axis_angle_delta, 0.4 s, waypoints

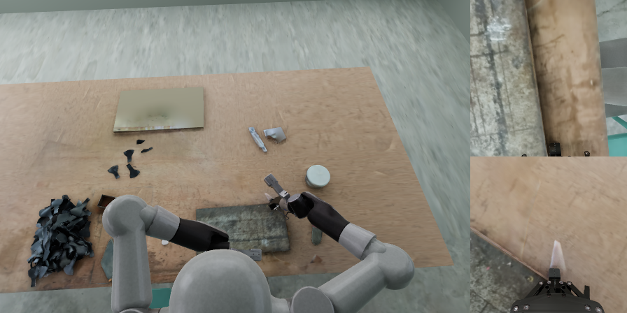R 449 -238 17, 39 25 -88, 55 -84 0, 0. L 205 3 14, -1 -7 -100, -100 10 0, 0. Camera 80 -37 1216, 46 -3 -89, -7 -100 0

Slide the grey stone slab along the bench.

right position: -1.9 -1.2 -0.1; rotation: 0.35 0.70 -0.62 0.2
left position: 0.5 0.7 -0.1; rotation: -0.10 -0.11 0.99 0.3
